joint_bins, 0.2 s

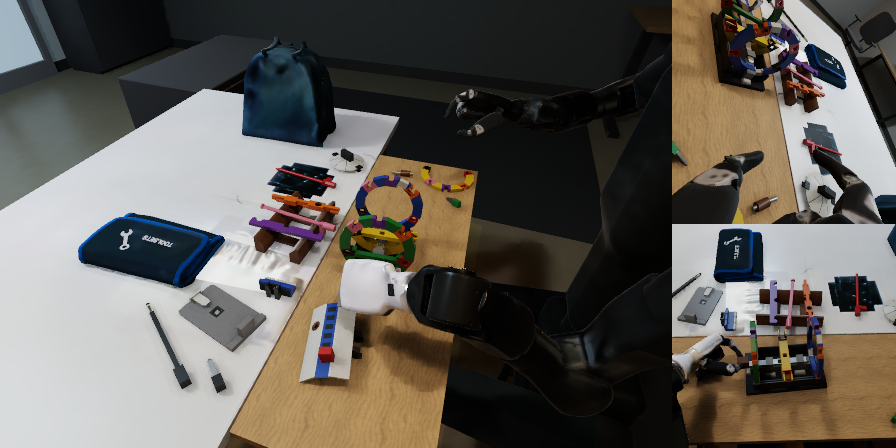R joints 5 -62 20 -32 -1 5 -29, 361 -260 180, 58 67 -45, 71 -16 68, 40, tips 9 87 177, 9 147 190, -6 89 119, -24 94 123, -44 99 121. L joints -19 0 16 -22 61 16 -69, 431 129 57, 8 -70 -71, 99 11 0, 17, tips -13 104 175, -12 146 178, 3 103 116, 23 104 115, 41 111 118. Camera 312 608 570, 28 -72 -63, -93 -36 0

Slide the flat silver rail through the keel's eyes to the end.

128 128 128 128 128 128 128 138 128 128 128 128 128 128 128 128 128 128 128 128 128 128 128 128 125 126 128 131 128 129 0 128 128 128 128 128 128 128 128 128 128 128 128 128 128 128
